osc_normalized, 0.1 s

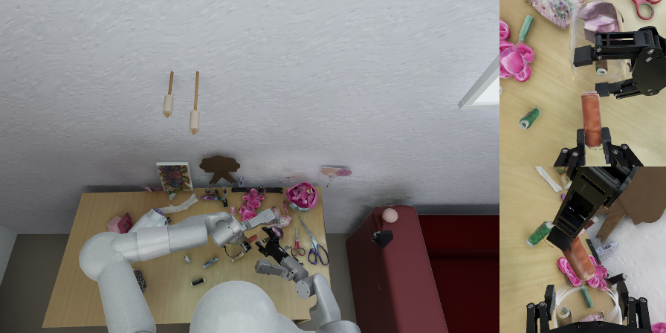R 380 -74 119, 76 57 -30, 57 -37 74, 66. L 357 -11 153, 13 -22 -97, -86 -50 0, 18. Camera 43 -19 1314, 48 -1 -88, -5 -100 -1

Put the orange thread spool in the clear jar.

[0.000, 0.000, 0.000, 0.000, 0.000, 0.000, -0.26, 0.003, -0.016, 0.000, 0.005, -0.002, 0.002, 1.00]
